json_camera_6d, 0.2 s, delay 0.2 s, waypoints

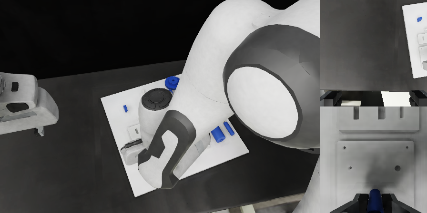R -7 147 824, 0 58 81, 93 -31 22, 15. L -299 61 567, 2 59 81, 97 -19 12, 78. Camera 796, 0 -58 -81
{"right": {"position": [-0.007, 0.147, 0.824], "rotation": [-0.379, -0.753, 0.538, 0.926, -0.307, 0.222], "gripper": 0.015}, "left": {"position": [-0.299, 0.061, 0.567], "rotation": [-0.229, -0.785, 0.576, 0.973, -0.194, 0.122], "gripper": 0.078}}

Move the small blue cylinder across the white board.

{"right": {"position": [-0.007, 0.150, 0.827], "rotation": [-0.364, -0.758, 0.541, 0.931, -0.292, 0.217], "gripper": 0.000}, "left": {"position": [-0.299, 0.061, 0.567], "rotation": [-0.229, -0.785, 0.576, 0.973, -0.194, 0.122], "gripper": 0.078}}
